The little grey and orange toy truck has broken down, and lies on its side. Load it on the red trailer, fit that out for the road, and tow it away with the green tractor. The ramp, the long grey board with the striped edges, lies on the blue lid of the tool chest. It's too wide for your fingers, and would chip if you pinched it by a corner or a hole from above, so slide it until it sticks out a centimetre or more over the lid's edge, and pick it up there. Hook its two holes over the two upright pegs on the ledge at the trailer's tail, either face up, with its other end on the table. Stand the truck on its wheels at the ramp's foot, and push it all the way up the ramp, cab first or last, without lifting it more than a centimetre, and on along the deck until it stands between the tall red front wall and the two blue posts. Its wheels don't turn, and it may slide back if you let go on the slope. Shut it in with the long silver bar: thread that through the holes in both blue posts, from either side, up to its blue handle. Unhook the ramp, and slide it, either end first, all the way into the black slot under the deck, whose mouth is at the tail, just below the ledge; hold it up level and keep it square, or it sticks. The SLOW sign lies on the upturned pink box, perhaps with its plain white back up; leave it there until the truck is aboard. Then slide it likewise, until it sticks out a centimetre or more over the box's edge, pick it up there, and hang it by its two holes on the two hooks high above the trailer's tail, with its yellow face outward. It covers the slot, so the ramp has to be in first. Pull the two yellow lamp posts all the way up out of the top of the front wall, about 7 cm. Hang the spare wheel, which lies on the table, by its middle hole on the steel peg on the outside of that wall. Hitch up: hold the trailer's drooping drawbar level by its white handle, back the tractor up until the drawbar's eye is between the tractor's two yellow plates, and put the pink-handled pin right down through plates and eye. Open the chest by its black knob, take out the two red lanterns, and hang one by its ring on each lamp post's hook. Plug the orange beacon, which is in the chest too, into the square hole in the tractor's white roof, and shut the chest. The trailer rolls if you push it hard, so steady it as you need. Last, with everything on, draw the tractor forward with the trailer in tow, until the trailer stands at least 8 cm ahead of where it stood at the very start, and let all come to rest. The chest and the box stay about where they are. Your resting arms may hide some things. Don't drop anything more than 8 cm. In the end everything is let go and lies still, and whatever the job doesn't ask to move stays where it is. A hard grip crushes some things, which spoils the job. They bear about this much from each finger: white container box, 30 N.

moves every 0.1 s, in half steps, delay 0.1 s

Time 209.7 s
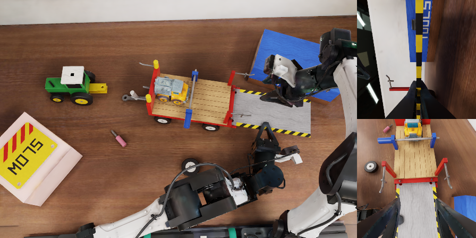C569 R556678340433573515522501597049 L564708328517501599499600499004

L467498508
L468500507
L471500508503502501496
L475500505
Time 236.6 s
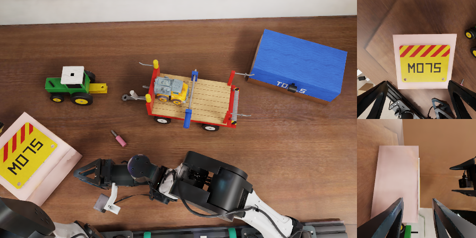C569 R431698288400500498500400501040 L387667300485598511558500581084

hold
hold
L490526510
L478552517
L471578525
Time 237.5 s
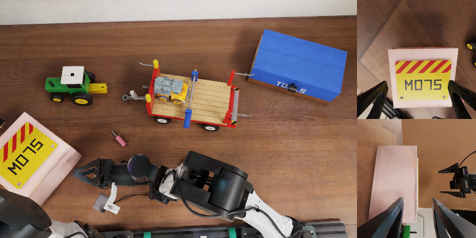C569 R431698288400500498500400501040 L380677306481597515558499581084

L479596512492500491500
L488584503489500491500
L493576497489500491500
L495570496492500491500
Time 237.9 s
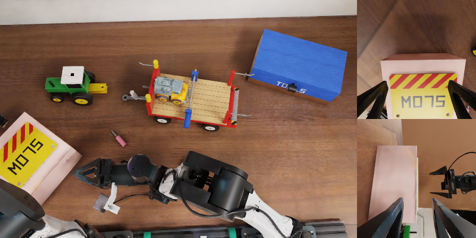C569 R431698288400500498500400501040 L377685310481597515558499581084

L497570495492500491500
L497568492492500491500
L500564490492500491500
L504562488492500491500
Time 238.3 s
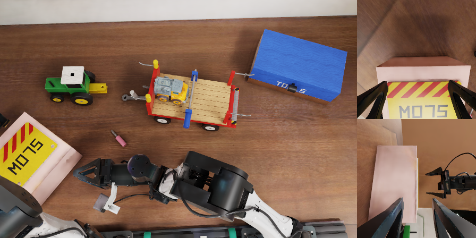C569 R431698288400500498500400501040 L376689311481597515558499581084

L505562487492500491500
L505562487490500492500
L505560487489500491500
L505554487489500491500
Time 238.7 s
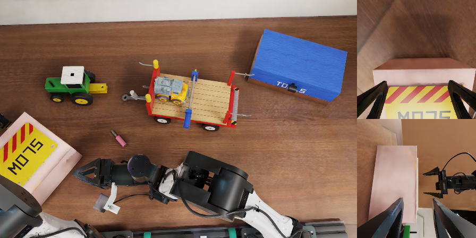C569 R431698288400500498500400501040 L376692311481597515558499581084

L505550487492500491500
L505546487493500493500
L505544487492500491500
L505542487492500491500
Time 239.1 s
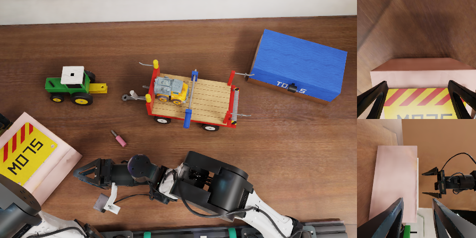C569 R431698288400500498500400501040 L376693311482597514558499581084

L504540488493500493500
L505536489493500493500
L504522492495500496500
L502508499
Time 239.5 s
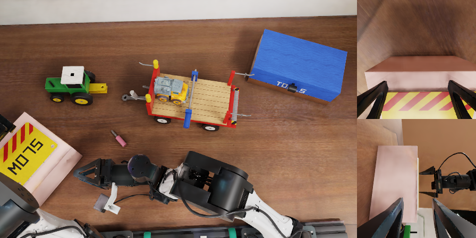C569 R431698288400500498500400501040 L376698309485598511557500582084

hold
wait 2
L507498495
L513498491
L519496485
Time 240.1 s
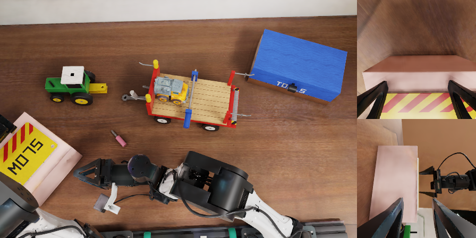C569 R431698288400500498500400501040 L376698309485598511557500582084

L525496480500498500500
L529498478
L528498481499494498500
L526496485499494498500
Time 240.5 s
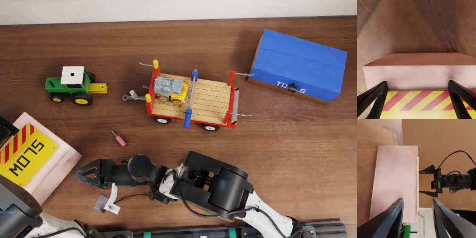C569 R431698288400500498500400501040 L378698307483598511558500582084

L524496486498494497500
L521496485498494497500
L521496485499494498500
L523496484499494498500
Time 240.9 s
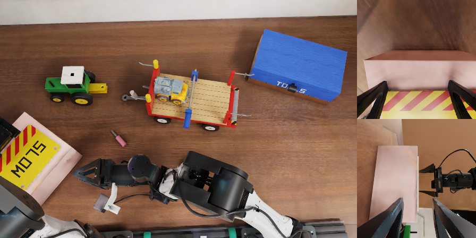C569 R431698288400500498500400501040 L379698306483598511556500583084

L526496485499494498500
L526496485499494498500
L528496484499494498500
L530496484499494498500
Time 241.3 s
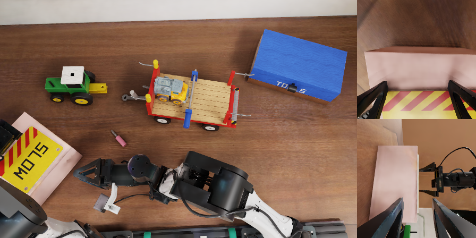C569 R431698288400500498500400501040 L381698304483598511554500584084

L530496484499494498500
L530496484499494498500
L530496487
L528496488501496497500
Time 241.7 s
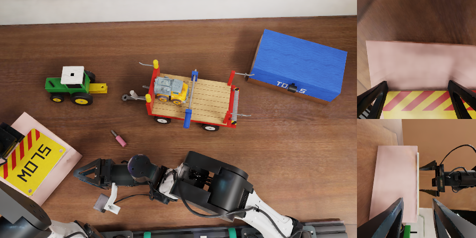C569 R431698288400500498500400501040 L383698302483598510552500585084

L528496491
L526496492499496498500
L526496492
L528496491
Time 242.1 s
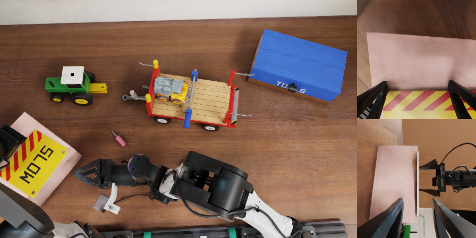C569 R431698288400500498500400501040 L385698300483598510551500586084

L529496490501496497500
L529496490
L529496490
L529496490499496498500
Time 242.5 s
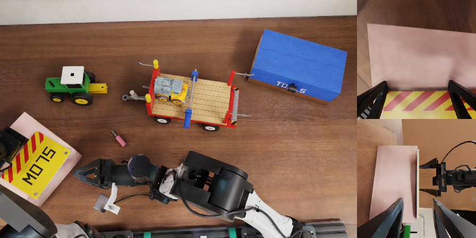C569 R431698288400500498500400501040 L386698299483598510550500587084

L531496489
L531496489501494497500
L528496491
L523496494
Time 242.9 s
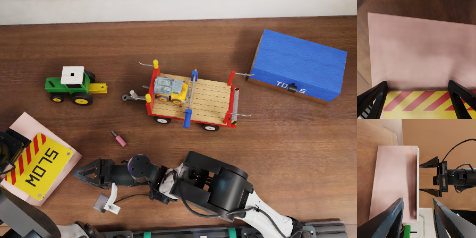C569 R431698288400500498500400501040 L388698298482598509548500588084

L519496496
L519496496
L519496496
L514496500
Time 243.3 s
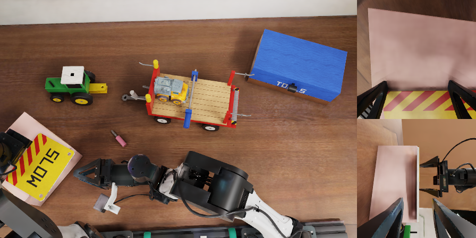C569 R431698288400500498500400501040 L389698297483598509547500588084

L508496502
L504496502
L502496503
L501496502
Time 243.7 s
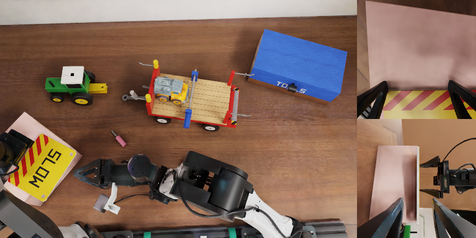C569 R431698288400500498500400501040 L391698297483598509547500588084

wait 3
L490490510
L481484515
L476472519
L473464524
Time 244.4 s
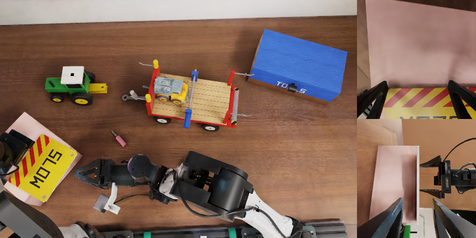C569 R431698288400500498500400501040 L391697297485598508547500588084

L475456520
L477452516
L486452507
L492456503
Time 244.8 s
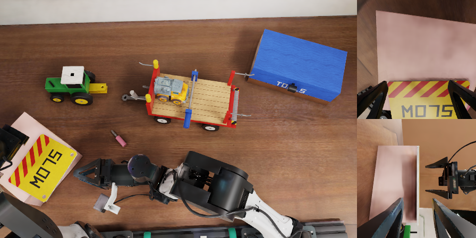C569 R431698288400500498500400501040 L390690298485599508547500588084

L509446484
L524428471505500507500
L530414465508500509500
L529416468510500510500
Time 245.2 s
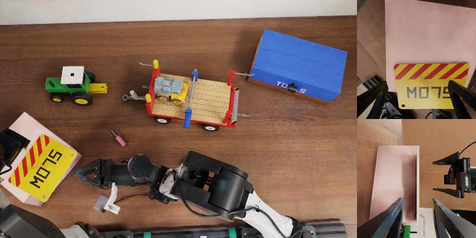C569 R431698288400500498500400501040 L397682291487599506547501588084

L510442486508500509500
L495464503507500507500
L486482512505500507500
L486486512503500505500
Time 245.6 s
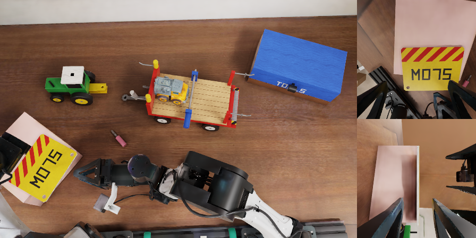C569 R431698288400500498500400501040 L400677288486599507547500588084

L486486512
L486486512503500505500
L488490508
L492496506
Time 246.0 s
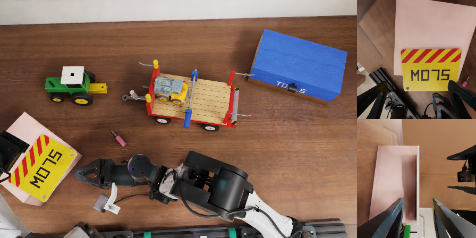C569 R431698288400500498500400501040 L399675289484598509547499588084

L495500503
L495500503
L496500501
hold
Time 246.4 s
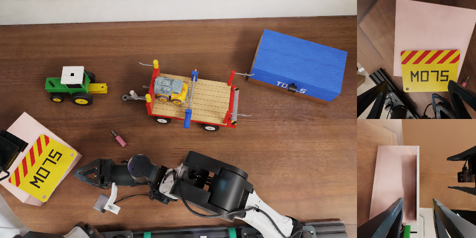C569 R431698288400500498500400501040 L399675289484598509547500588084

hold
hold
R488502501500500500513
R477504501500498500513
R465504502500498500507
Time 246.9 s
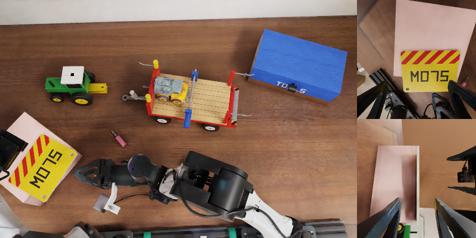C569 R431698288400500498500400501052 L399675289484598509547500588084

R458504502
R459512497
R458524492
R460530488498496494500
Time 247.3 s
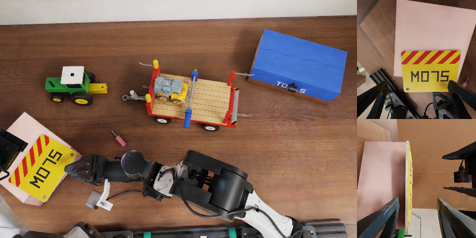C569 R426694289400498498502400500053 L399675289484598509547500588084

R463532489
R469530490
R469530490
R469532490
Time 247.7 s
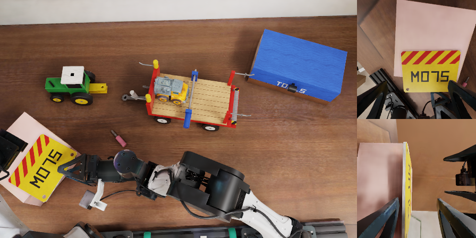C569 R422693289400498497502400500053 L399675289484598509547500588084

R470530491
R474532491
R478534493
R483536492
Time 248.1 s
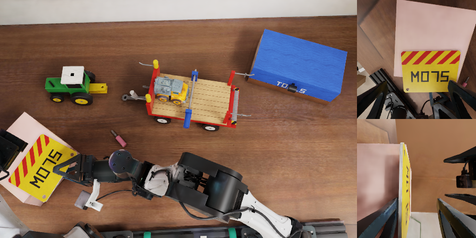C569 R420693289400498496502400500053 L399675289484598509547500588084

R485536493
R485536493
R485536493
R490530492
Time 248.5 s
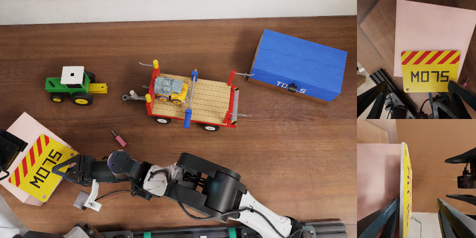C569 R419695288400499496501400501053 L399675289484598509547500588084

R495516496501500497460
R496502501501500502460
R497498502501500502468
R500502500501500502486
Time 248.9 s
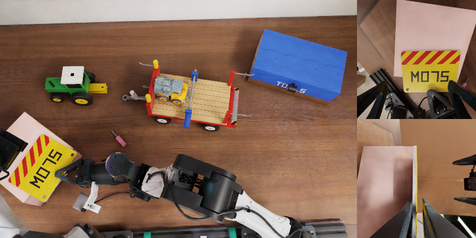C569 R418697288400500496500400501004 L399675289484598509547500588084

R500500500
R501496502
R501496502
R500496500
hold
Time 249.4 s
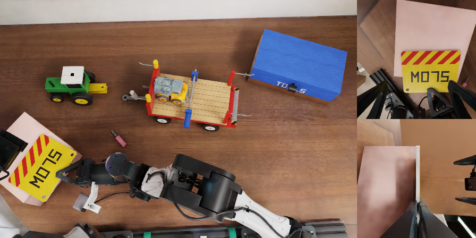C569 R418697288400500496500400501004 L399675289484598509547500588084

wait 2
R503474501
R506450501
R507424500
R510398500
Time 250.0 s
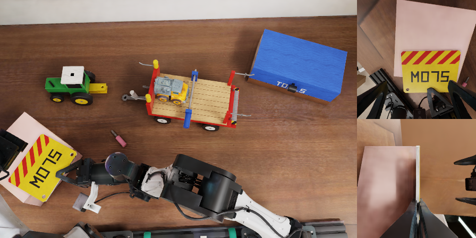C569 R418697288400503496497400502004 L399675289484598509547500588084

R512406499502500506496
R512426499503500508496
R512456499
R512474499
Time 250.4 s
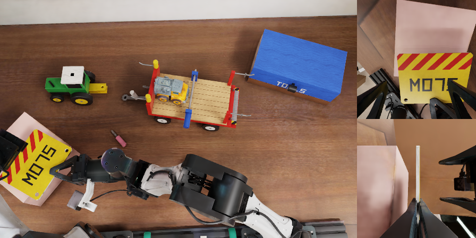C569 R418688288400500496499400501004 L399675289484598509547500588084

R511474498
R511474498
R509472499
R507476500
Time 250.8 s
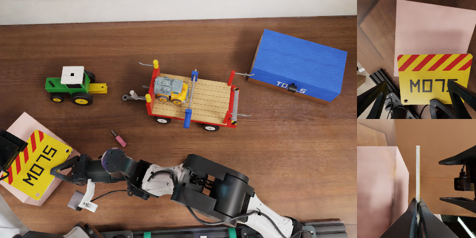C569 R419686288400501496499400501004 L399675289484598509547500588084

R504488499
hold
R501506502
R501504502
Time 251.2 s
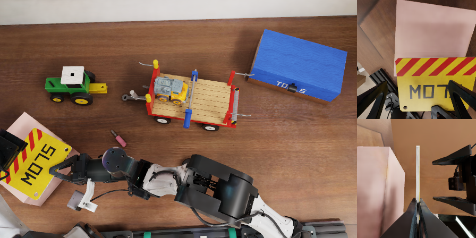C569 R419684287400500496500400501004 L399675289484598509547500588084

R501504502
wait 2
R523494501
R546486503
R562470502 L524482507508508502514
R571452508 L548466513517518503514
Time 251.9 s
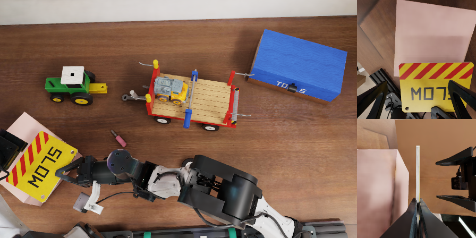C569 R425686286400503497497400502004 L399675289484598509547500588092

R563454508503500505496 L562456516519522504507
R561462504 L572450516523524501500
R562468502 L579454516523526499500
R558474499 L573456518522524497500
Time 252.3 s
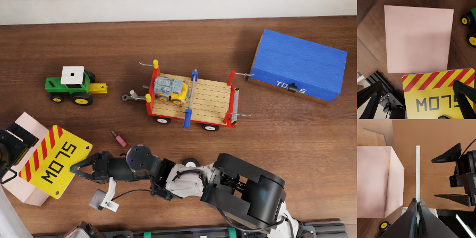C569 R436679288400502498498400502004 L407668292481596522558493581098

R559468501501500504496 L577452517523524499500
R562466499 L578448519523524499500
R559468501499500503496 L575450517523520499500
R562456502493510505496 L579440516528522498500
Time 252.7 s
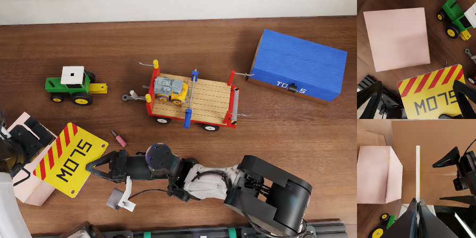C569 R447674288400500499500400501004 L419660295483592536570486570098

R565452499485520503496 L590436518529524497500
R564444502478530503496 L596432519531526496500
R561436512475540505496 L593432516531524496500
R563440522473544506496 L586436516529522497500
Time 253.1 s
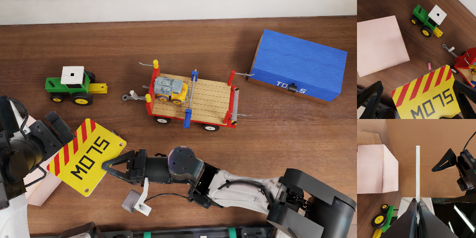C569 R459664287401500510501400507004 L433650299490585552582477553098

R566444525470546506496 L580436518528520498500
R568454536472544505496 L565442514524514500500
R568460543476542507496 L554448512522510500500
R559470544477536506496 L540456509519506499500
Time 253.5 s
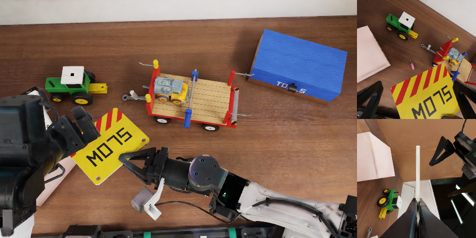C569 R469655290404500528505402517004 L446642302498578563588472538098

R561478550479534505496 L540456509521508498500
R564480555479534505496 L546456510522510500500
R564478555479532505496 L546456510520512501500
R564480558477534506496 L546464510520510501500
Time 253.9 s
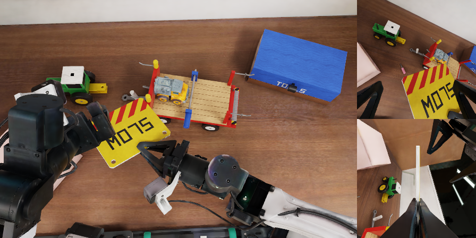C569 R481650296411503545510404526004 L456636304505570571592469524098

R564480563477536506496 L547470512520510501500
R549478554483530507496 L536484510516508501500
R548474557483534511496 L534502508514508503500
R550472563482538512496 L540518509514510503500
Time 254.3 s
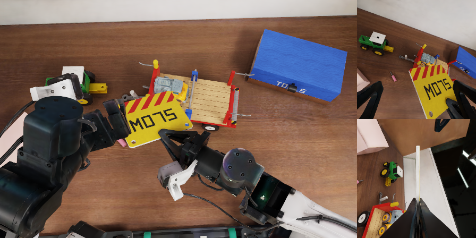C569 R491651303419510558513407534004 L464630307511560579594467512098

R557470573479544512496 L527526501507506503500
R556464575479546515496 L508524497
R554462572480546516496 L498516497
R555464569480548516496 L498512497
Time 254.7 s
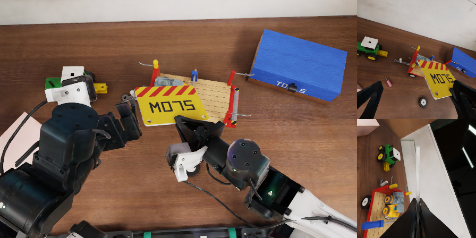C569 R500652313433517572522412542004 L467631308513557581594468508098

R554464565479548515496 L512522499501504502500
R553466563479548515496 L527532504506508501500
R553466563480548514496 L538540506508512504500
R555468562479550512496 L541546506509514506500
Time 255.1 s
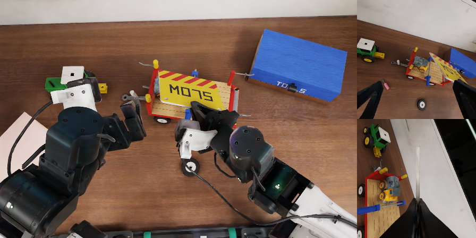C569 R509650321451526583534418546004 L471634309517553583594466503098

R559462559479550512496 L543550507513516508500
R562456559480550514496 L543552507514516510500
R566450557483550514496 L545554506513518513500
R567450556483550514496 L546554507513518513500
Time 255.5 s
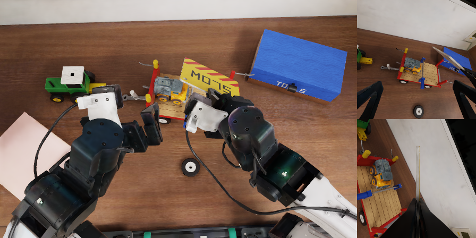C569 R519648327469537588543423547004 L479639311524546586594466492098

R566454554483550514496 L546554507513518513500
R563456556485548513496 L543554507513518513500
R561462558485548513496 L541552503513518513500
R559468559485548513496 L541552503512518514500
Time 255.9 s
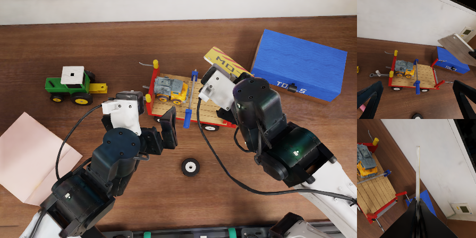C569 R532642334492549587557431544004 L488647313532536588593470479098

R557480555485548513496 L541550503511516512500
R557488551486548515496 L539550505509516513500
R555510542487548516496 L538554503507516514500
R554526533490550517496 L538552503507516514500
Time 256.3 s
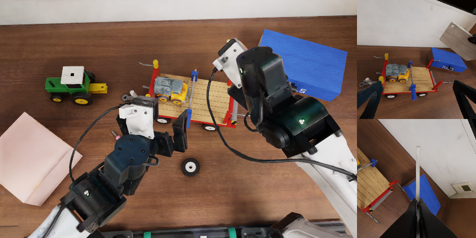C569 R542642339509559580569438538004 L494651315537529588592474470098

R551546518490546517496 L537548501506516513500
R548556511492544517496 L534548501505516511500
R542560505493538515496 L529542497504514509500
R542576498492536513496 L531542496502516511500
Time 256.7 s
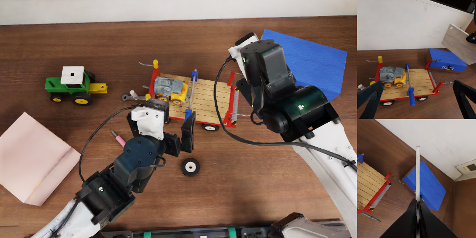C569 R549650339520565573580446526004 L499655317540524588591478465098

R544578494492536513496 L531540496502516511500
R543572492493536512496 L531540496502516511500
R546566493495538513496 L533542495504516509500
R544566494496540515496 L535542495504516509500
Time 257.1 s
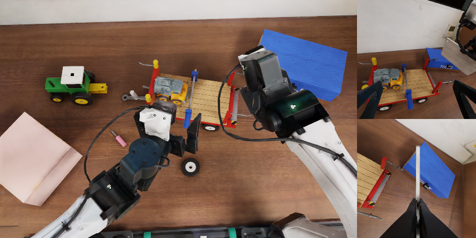C569 R556663337527571565586452517004 L502658318544521587589480460098

R539558497496534512496 L530542494502514511500
R529562504494536516496 L531544496502516511500
R522570514492540517496 L534542496506516508500
R507586524486544519496 L544550497507520510500
